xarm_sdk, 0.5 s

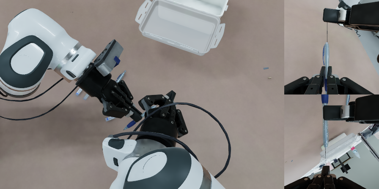R 282 -75 197, 86 -27 -42, 47 73 49, 1. L 263 4 122, -46 -73 -51, -84 19 50, 8. Camera 0 -3 799, 43 -1 -90, 0 -100 1
right.set_servo_cartesian([281.9, -74.8, 197.1, 130.6, 49.3, 105.7])
right.set_gripper_position(7)
left.set_servo_cartesian([262.6, 3.8, 122.2, 135.3, -44.7, -67.9])
left.set_gripper_position(79)

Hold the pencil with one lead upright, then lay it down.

right.set_servo_cartesian([280.8, -67.6, 190.4, 130.3, 49.2, 105.5])
right.set_gripper_position(3)
left.set_servo_cartesian([262.5, 3.9, 122.2, 135.4, -44.7, -68.0])
left.set_gripper_position(53)
